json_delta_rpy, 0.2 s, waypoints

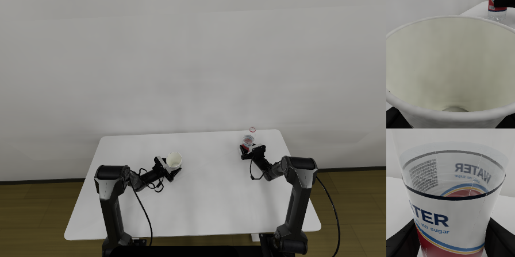R 488 -285 65, 92 30 -24, 31 -95 0, 58. L 386 130 68, 57 -76 -31, -81 -58 -8, 69. Camera -62 19 923, 63 0 -78, -3 -100 -3

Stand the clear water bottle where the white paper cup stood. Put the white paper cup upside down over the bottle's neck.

{"right": {"position": {"x": -1.6, "y": 4.5, "z": 5.0}, "rotation": {"roll": 0.0, "pitch": -0.1, "yaw": 2.4}, "grip": 0.53}, "left": {"position": {"x": 23.6, "y": -21.1, "z": 25.9}, "rotation": {"roll": -0.2, "pitch": -7.9, "yaw": -4.3}, "grip": 0.68}}
